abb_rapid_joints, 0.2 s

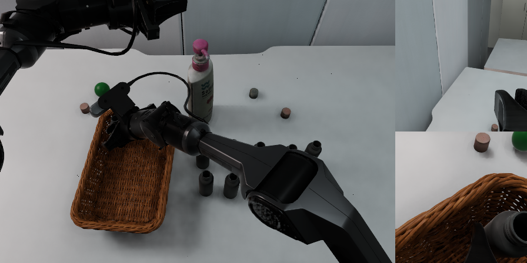R joints 49 146 -117 1 21 -2, 427 195 70, 46 55 -70, 76 -65 -2, 41. L joints -10 116 -104 88 -58 -82, 486 39 363, 40 -90 -16, -91 -41 0, 9. Camera 3 2 696, 55 1 -84, 0 -100 -1
T_ROB_R: MoveAbsJ [49.1,146.1,-116.8,0.7,21.0,-2.5], vmax, fine, tool0;
T_ROB_R: g_MoveTo 40.7;
T_ROB_L: MoveAbsJ [-9.8,116.4,-104.0,88.2,-58.3,-82.0], vmax, fine, tool0;
T_ROB_L: g_MoveTo 9.0;

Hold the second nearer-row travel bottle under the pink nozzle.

T_ROB_R: MoveAbsJ [49.1,141.8,-114.1,0.6,22.5,-2.4], vmax, fine, tool0;
T_ROB_L: g_MoveTo 8.6;
